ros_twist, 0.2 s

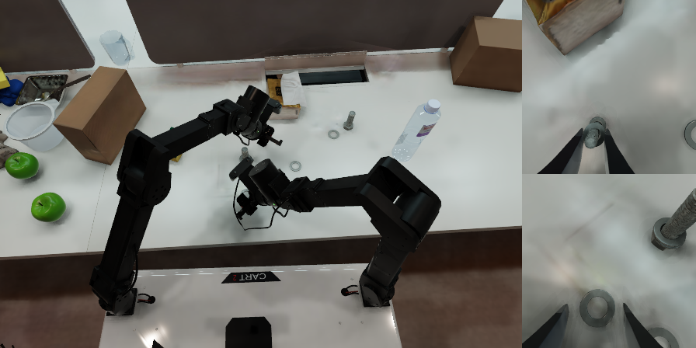R 275 -3 27, 45 47 -76, 73 -69 0, 49. L 453 -52 52, 40 -30 -86, -61 -80 0, 19. Camera -130 -44 832, 50 0 -87, -3 -100 -2

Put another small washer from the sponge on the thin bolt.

right_twist: {linear: {x: 0.000, y: 0.000, z: 0.000}, angular: {x: 0.00, y: 0.00, z: 0.00}}
right_gripper: {position: 0.049}
left_twist: {linear: {x: 0.000, y: -0.001, z: -0.022}, angular: {x: 0.00, y: 0.00, z: 0.00}}
left_gripper: {position: 0.000}
